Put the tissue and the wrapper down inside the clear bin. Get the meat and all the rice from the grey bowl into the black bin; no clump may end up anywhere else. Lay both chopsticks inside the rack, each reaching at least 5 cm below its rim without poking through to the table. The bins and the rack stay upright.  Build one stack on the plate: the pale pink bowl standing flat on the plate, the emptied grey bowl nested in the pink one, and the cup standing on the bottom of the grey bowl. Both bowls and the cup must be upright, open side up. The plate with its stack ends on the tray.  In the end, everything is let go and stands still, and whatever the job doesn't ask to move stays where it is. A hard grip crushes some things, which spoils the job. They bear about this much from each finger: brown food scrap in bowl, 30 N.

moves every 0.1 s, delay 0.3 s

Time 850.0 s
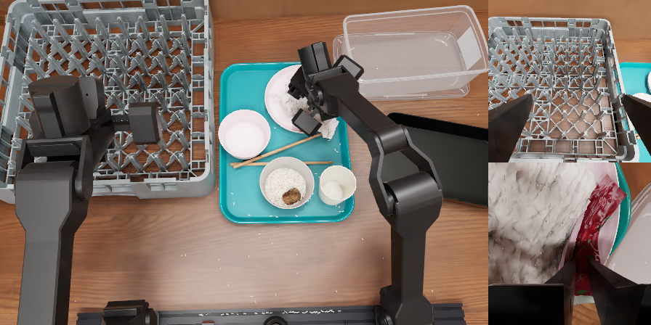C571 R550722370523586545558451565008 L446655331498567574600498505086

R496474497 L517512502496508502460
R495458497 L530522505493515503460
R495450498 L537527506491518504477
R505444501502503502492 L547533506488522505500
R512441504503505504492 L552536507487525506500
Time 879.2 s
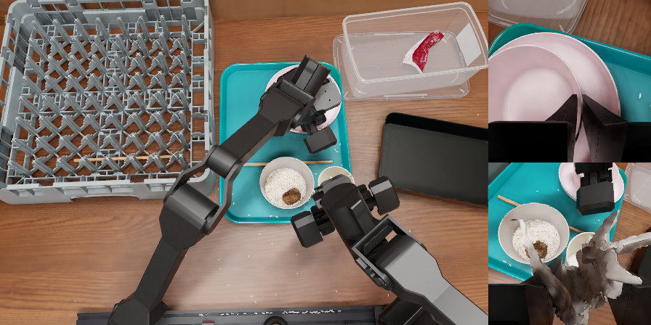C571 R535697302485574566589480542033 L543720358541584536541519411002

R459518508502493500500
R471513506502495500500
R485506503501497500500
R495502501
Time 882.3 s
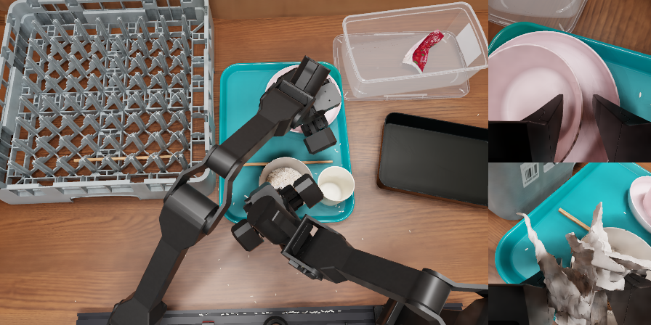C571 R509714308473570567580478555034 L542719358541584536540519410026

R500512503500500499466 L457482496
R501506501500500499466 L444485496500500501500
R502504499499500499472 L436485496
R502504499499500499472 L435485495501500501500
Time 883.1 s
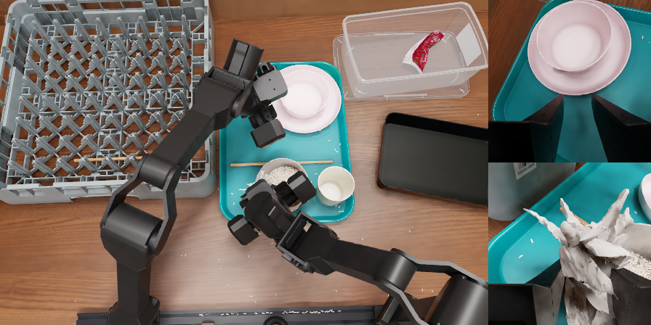C571 R507719311472568568581478555028 L507702355541583537541519411026

R502504498 L485497498
R502504498 L495499499
R502503499
R503504499
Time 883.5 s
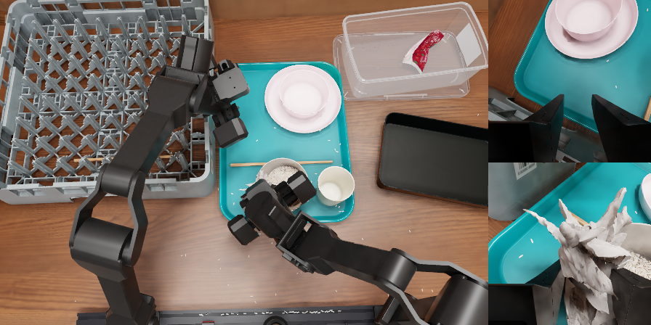C571 R507719311472568568581478555028 L494698354541584536541519411026

R502504499
R502503499
R503504499
R502503499
R502504499
R503504498
R502503499
R503504498
R502503499
R502504499
R502504499
R503504499499500499517
R502503499499500499517
R503504498499500499516
R501503498
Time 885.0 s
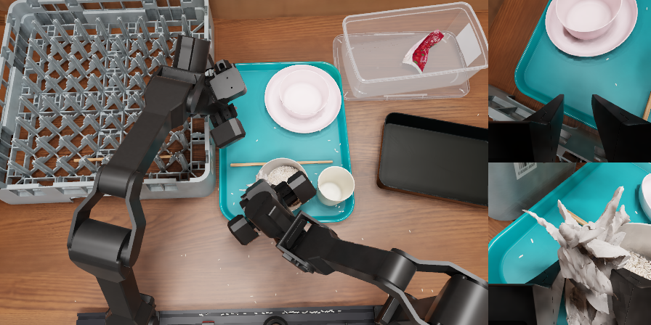C571 R507719311472568567581478555028 L494698354541584536540519410026

hold
hold
hold
hold
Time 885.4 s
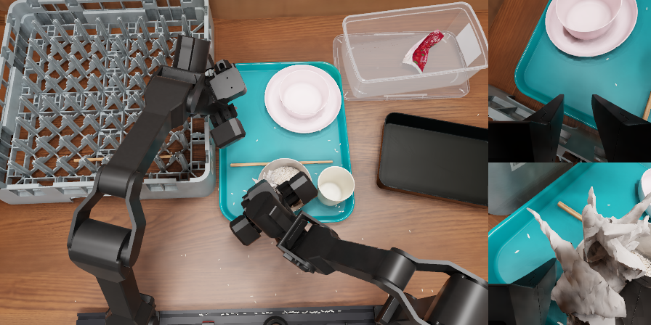C571 R509720311474569567580477555043 L494698354541584536540519410026

R501494497
R502487494
R503484493
R502482495
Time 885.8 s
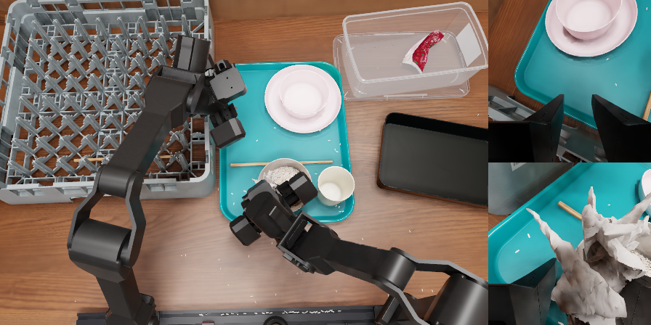C571 R509720310474570567580477555043 L494698354541584536540519410026

R501482496501500501460
R501483498501500501460
R500484499501501501470
R500483501501501501473
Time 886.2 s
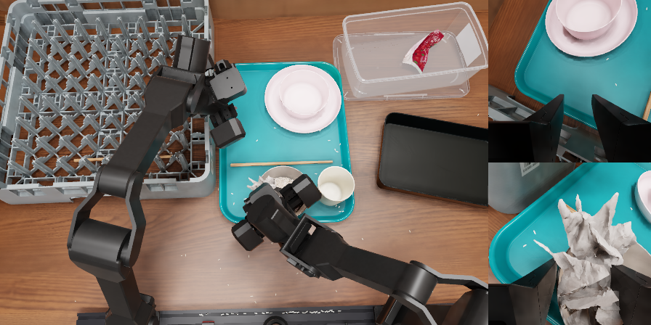C571 R510714307473571566579478556031 L494698354541584536540519410026

R500488502501501500473
R500494502501500500473
R499498501
R499497501
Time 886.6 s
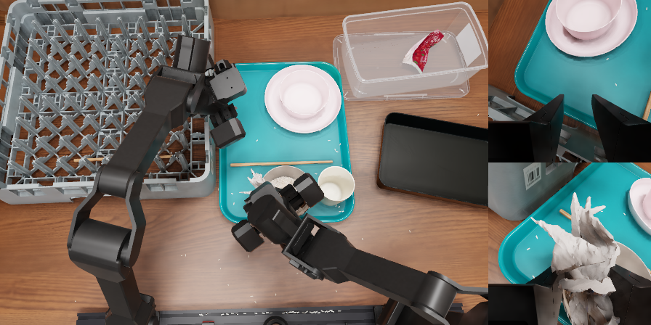C571 R510709307474571566580478556027 L494698354541584536540519410026

R500497502
R500498502
hold
hold
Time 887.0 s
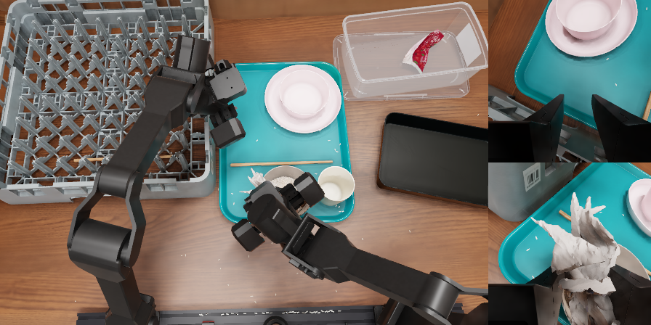C571 R510709307474570566580478556027 L494698354541584536540519410026

hold
hold
hold
hold
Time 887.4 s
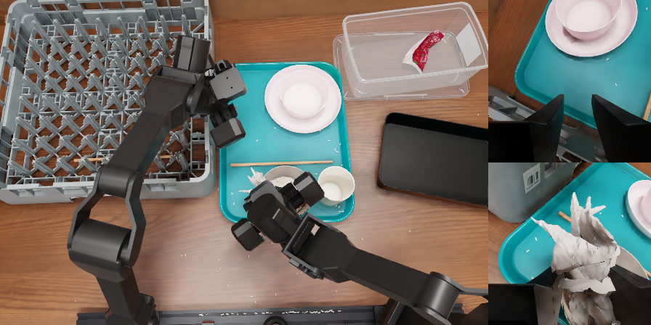C571 R510709307474570566580478556027 L494698354541584536540519410026

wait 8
R500487500
R501476500
R504468502
R507465503
R515458509500501500490
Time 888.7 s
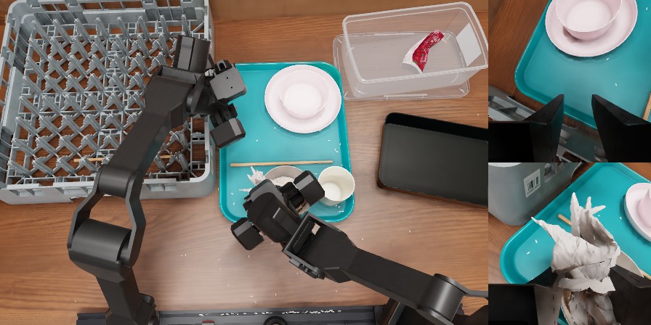C571 R510704307473570566580478556027 L494698354541584536540519410026

R521454513500502500490
R530457524499507501490
R536463533499510502490
R542473543498514503490 L507506490497504502500
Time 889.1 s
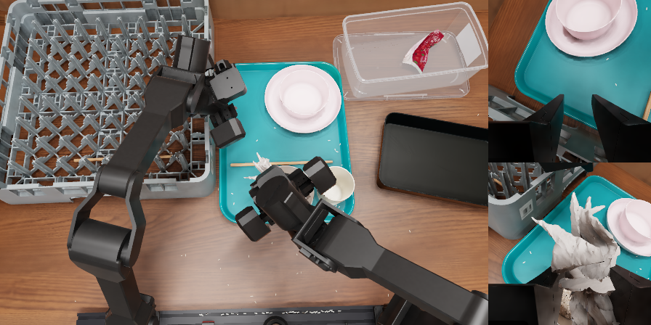C571 R515688311474570567581478554027 L494698354541584536540519410026

R545480549498516503490 L512511481494507504500
R547487552498518503490 L519519467490513506500
R547489553498517503490 L523525460488517508500
R547493553498516504490 L524525458488518509500
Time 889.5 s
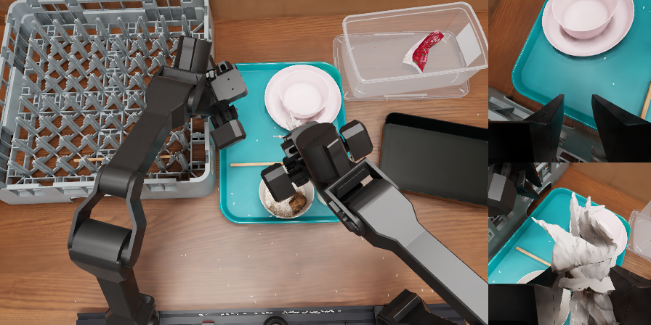C571 R531676327484571569590482539027 L496700350541586531536516408026

R547495553498515504490 L523523461489517509500
R547497553499513504490 L517517471492512507500
R547497553499512503490 L511512479494509505500
R547500553499511504490 L505506490497504502500
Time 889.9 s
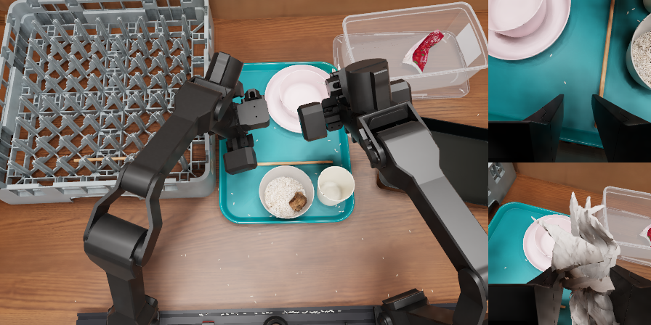C571 R550673349497572569598488517027 L506709334536593507512503401026

R547499553500510504490 L502502497
R546504553500509504490
R546507553499509504490
R542515549500507504490
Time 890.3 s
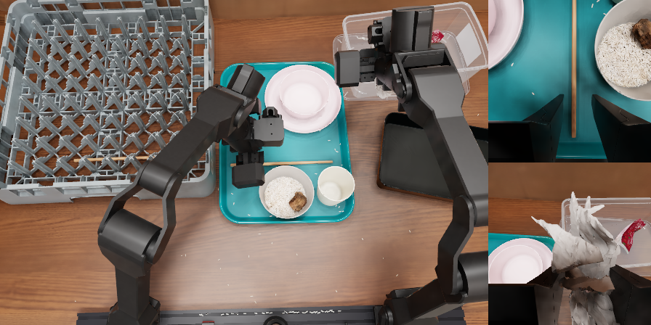C571 R568673370504573568600493501027 L508712328533594499504498400026

R539521545500506503490
R530520534500504502490
R520514524500503502490
R509507512
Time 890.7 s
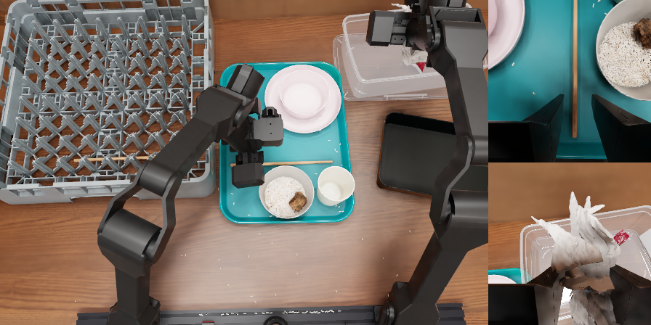C571 R586679390508573568599498490027 L508712328533594499504498400026

R502502504
hold
hold
hold
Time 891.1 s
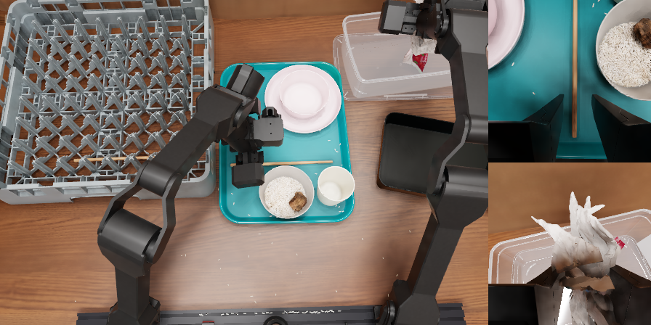C571 R591683396509574567599499487027 L508712328533594499504498400026

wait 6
R501511501497497498490 L502512501
R502521502495494495490 L505525501
R502534503493492493490 L507531501
R501542503492492493490 L506530501
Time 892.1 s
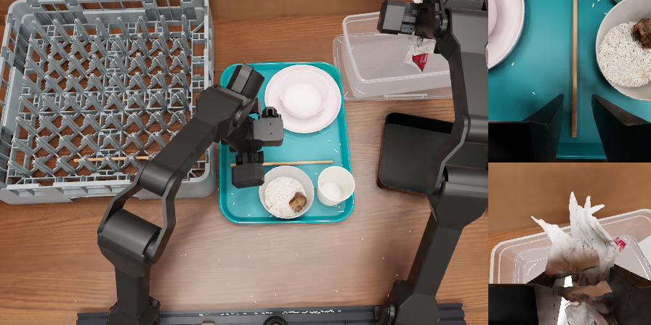C571 R591684396509574566599499488027 L508713328533594500504499400026

R501543502493494495490 L505523501
R501539502495496497490 L504520500
R501535501496499499490 L502511500500500500474
R501532501497500500490 L501504500500500500474
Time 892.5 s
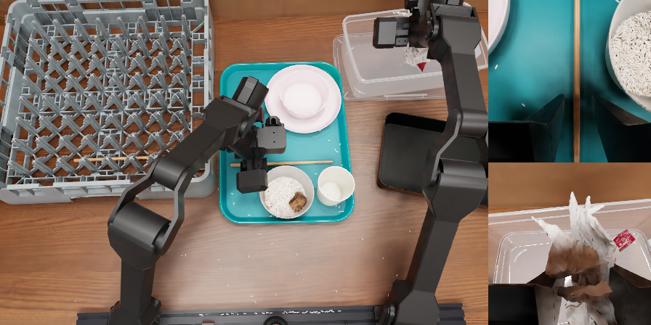C571 R591700397508580559600491500027 L510724329533594500504498400026

R500527501 L500500500500500500488
R500522501
R500512501500500500540
R500503501500500500540 L500500500500500500495
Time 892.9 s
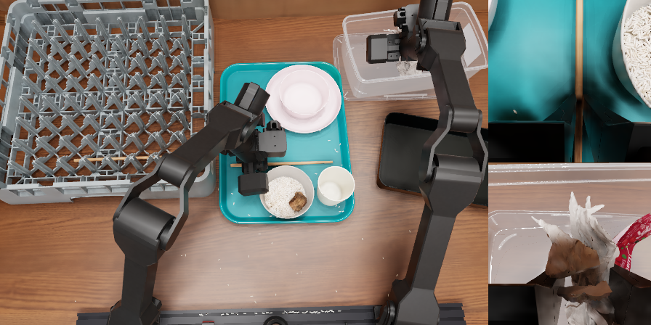C571 R591712397508582556599490502027 L511727328533594499504498400004

R500500500500500500540
R501498500500500500534
R500499500500500500515
R500499501500500500508
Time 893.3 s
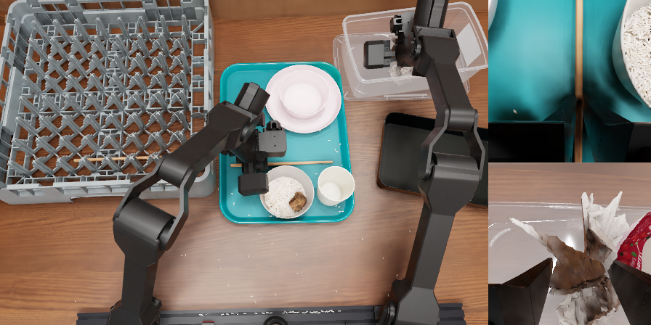C571 R591716397508582556599490501071 L511727328533594499504498400004

hold
hold
hold
hold
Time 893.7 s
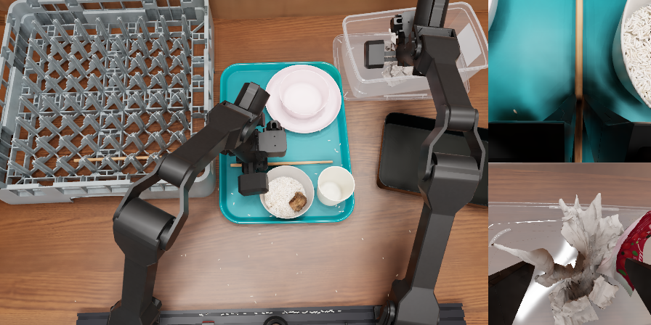C571 R592715397508583556599490501085 L511727328533594499504498400004

hold
hold
hold
hold
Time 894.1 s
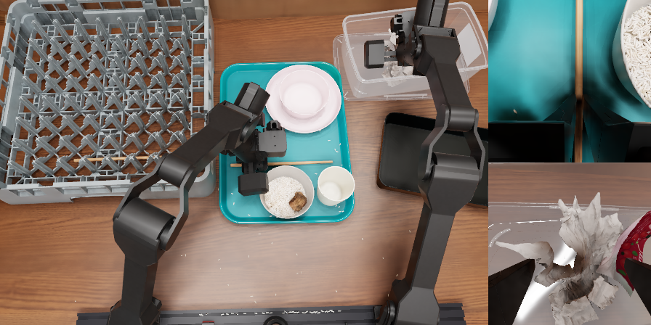C571 R592715397508583556599490501085 L511727328533594499504498400004

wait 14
R499489496 L500490499
R499479492 L500479500
R499464488 L499464500
R497455486 L497457499
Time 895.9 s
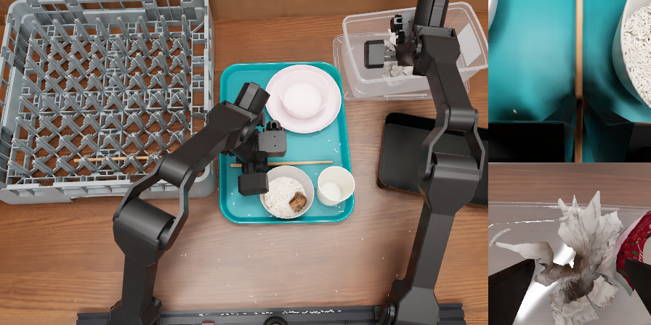C571 R592715396508583555599490501085 L511726328533595499504498400004

R484459473502497499460 L487450499
R470469459502496498460 L478447499501501501496
R459486451502495498463 L464450500501502502496
R457494450502495498485 L455453500501502502496
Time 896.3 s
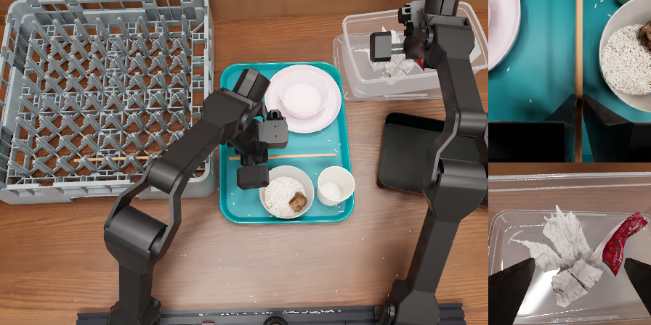C571 R590698390507582557599490502071 L509710328533594499504498400004

R457499449503494499506 L443468502501501503496
R456500449503494498500 L437481502501501503496
R456500448503493498500 L434493502500501503496
R456500448503492499500 L433498502500500503496
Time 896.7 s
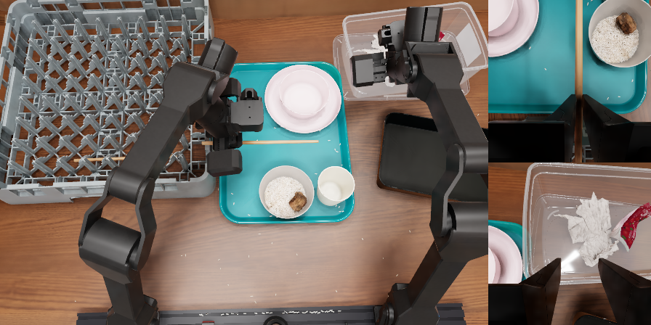C571 R573694370505580559599487510036 L492691329531595500502499400004

R456501448503491499500 L433501502500499503496
R455500449503490499500 L432503503500499503496
R456503449503488499500 L433507502500499504496
R456504448503487499500 L433511503500499504496
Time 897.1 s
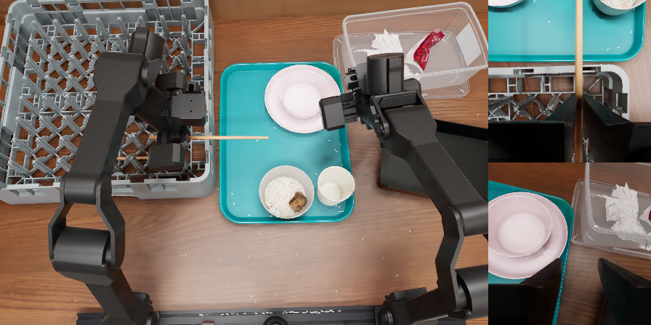C571 R555693349500577563597484520034 L465690330528596500502499400004

R456510449503485500500 L435517503499499503496
R456515450503484500500 L436521503499499502496
R458520451503484500500 L450527502
R458522451504484500500 L462530502500500502496
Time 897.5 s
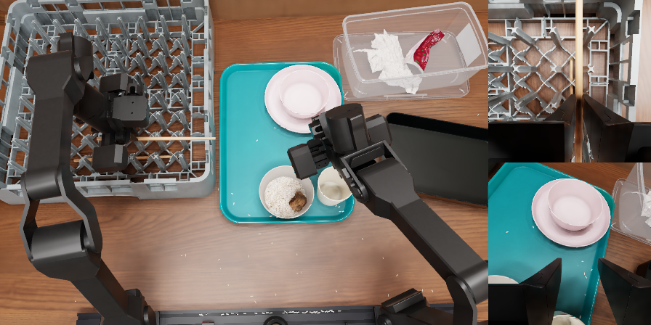C571 R537695328489575565591481537034 L439694331525597500504499400004

R460522454503484500500 L480534502
R462521456503484500500 L491535501
R471515467502488501500 L498530501
R480512476502492501500 L500524501
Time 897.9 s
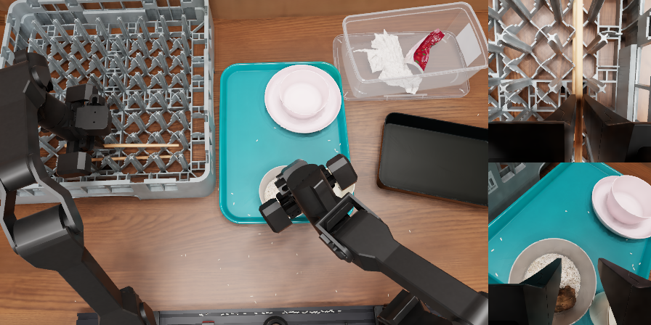C571 R520703308474572564580479557034 L422705331523597500505499400004

R491506489501497500500 L500512500
R497502496 L500505499
hold
hold
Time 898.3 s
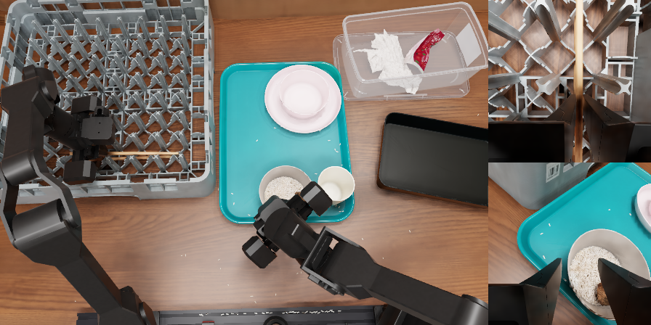C571 R511708298465570562572478566034 L422715331523597500504499400004

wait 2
R497511505 L501500500500500500514
R495522510 L501500500500500500508
R495523510 L499485499499500500506
R495521509 L500468499
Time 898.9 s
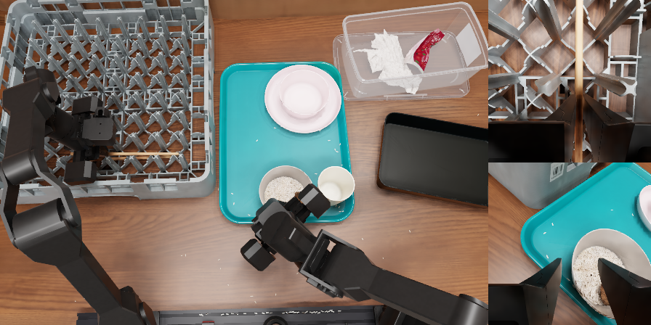C571 R511709299466570563573477565034 L422715331523597500504499400005

R495518507 L497454492500500500540
R496516506 L493450485500500500540
R499510503500500500466 L491458483500500500534
R500503501500499500466 L491470483500500500513
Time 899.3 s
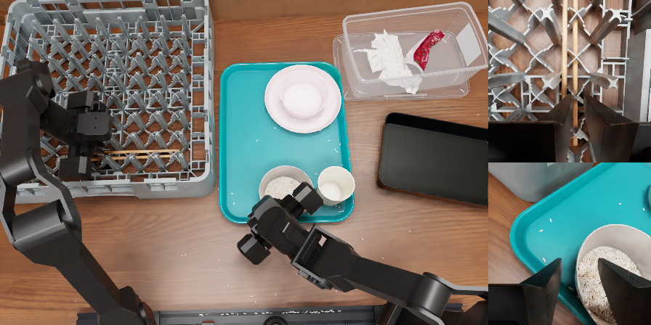C571 R509718303466570563573478565034 L422705330523597499504498400025

R500500500500500500481 L495487490
L498496497
hold
hold
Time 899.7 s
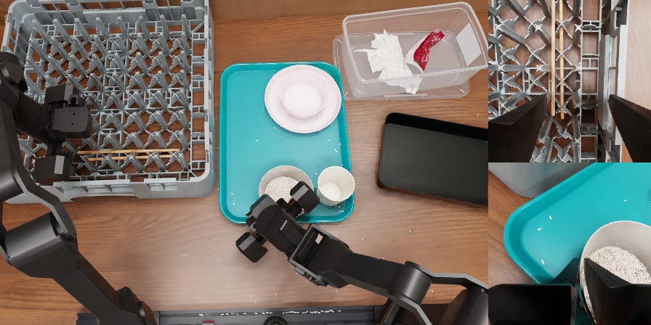C571 R509720303465570562573478565004 L418691324524597499504498400058

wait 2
R500489500
R500478500
R500463500
R501455500
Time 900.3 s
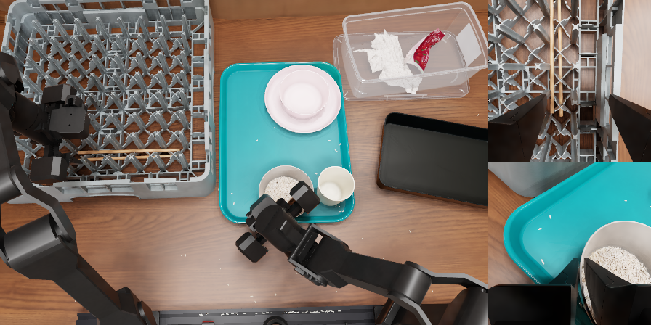C571 R509719303466570562573478565004 L419691325523597499504498400058

R507449503500501500496
R513447506500503500496
R529460515500508500496
R540472521500511501496
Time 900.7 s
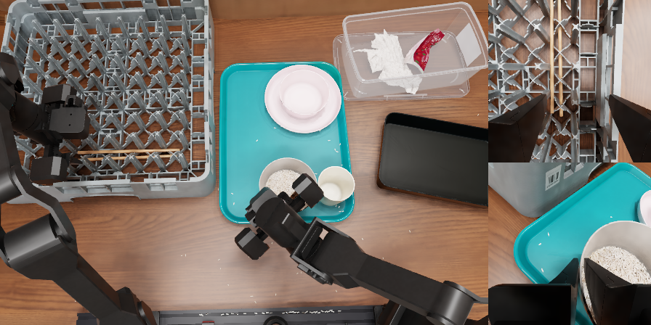C571 R510703304466570563573478565004 L419691325523597499504498400058

R549488525500514500496
R550494527501514500496
R552500528500514500496
R551501527500514500496
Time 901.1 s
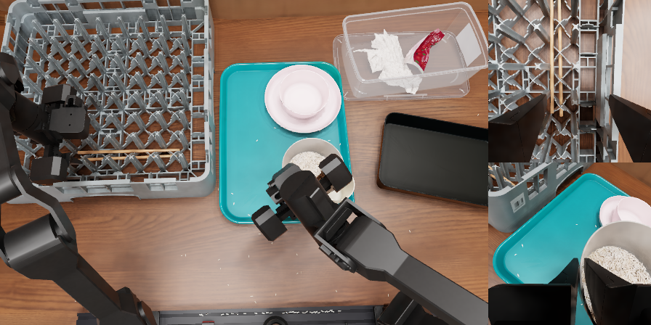C571 R524690311475570567582479553004 L419691325523597499504498400058

R551503527500514500496
R551505527500515500496
R550512527500514500496
R549515527501514500496
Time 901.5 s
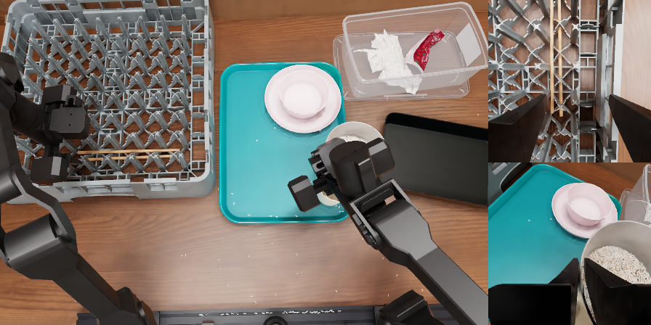C571 R544691323489570571591478535004 L419692325523597499504498400058

R548517527502515503496
R545518527502516506496
R532514522503516512496
R521507519506516516496
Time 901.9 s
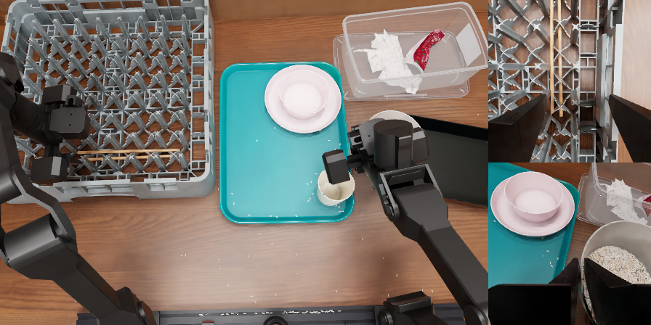C571 R564696333503569572597479516004 L419692325523597499504498400058

R513502516507515519496
R512501514507515519496
R512500511506514518496
R512500509506513517496
